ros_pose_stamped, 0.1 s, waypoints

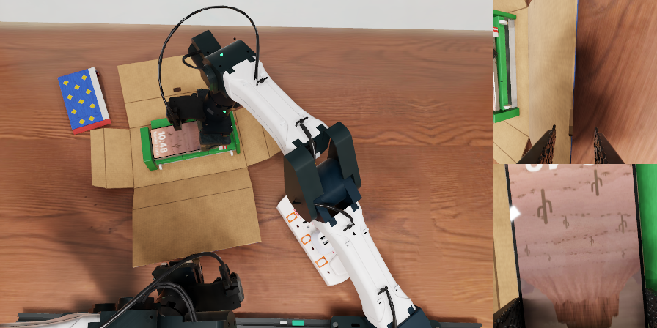R 410 109 61, -9 38 -92, 97 23 0, 78. L 114 98 116, 62 -13 -77, -78 -17 -60, 27. Camera 43 1 750, 39 1 -92, 2 -100 -1
right_pose: {position: {x: 0.4104, y: 0.1095, z: 0.0608}, orientation: {x: -0.607, y: -0.769, z: -0.126, w: 0.156}}
right_gripper: {position: 0.0777}
left_pose: {position: {x: 0.1135, y: 0.0985, z: 0.1156}, orientation: {x: -0.707, y: 0.621, z: -0.295, w: 0.166}}
left_gripper: {position: 0.0268}

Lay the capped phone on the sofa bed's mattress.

right_pose: {position: {x: 0.4155, y: 0.1046, z: 0.0708}, orientation: {x: -0.611, y: -0.767, z: -0.126, w: 0.149}}
right_gripper: {position: 0.0940}
left_pose: {position: {x: 0.1190, y: 0.1004, z: 0.1134}, orientation: {x: -0.704, y: 0.622, z: -0.297, w: 0.172}}
left_gripper: {position: 0.0263}
